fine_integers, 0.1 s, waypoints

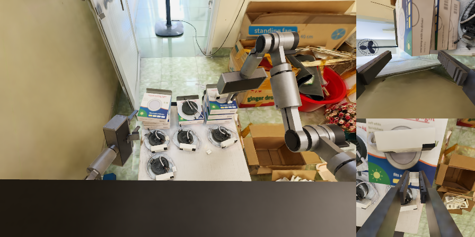R 624 -223 143, 14 4 -99, 20 -98 -1, 15. L 505 175 158, 88 -22 -42, -42 4 -91, 71. Base. Head 0 57. Camera 145 -2 740, 54 1 -84, 1 -100 -1
62410,-22294,14301,-30953,-3107,-2246,1457,50550,17474,15801,-14239,16985,-11418,7068,0,0,0,-4,9976

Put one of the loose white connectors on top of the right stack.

62662,-22277,13190,-30991,-3226,-2227,0,50558,17473,15810,-14125,16965,-11309,6960,0,0,-5,1,9923
